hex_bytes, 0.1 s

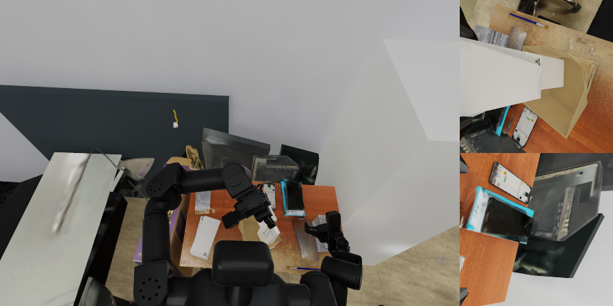R 388 1113 427, -13 56 82, 98 -6 20, 107. L 153 973 391, 40 90 17, -39 0 92, 83. Camera 1310, 1 82 57, 100 -1 0

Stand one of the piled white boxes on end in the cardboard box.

8008008008008008000008997FE9088007EF8009BC
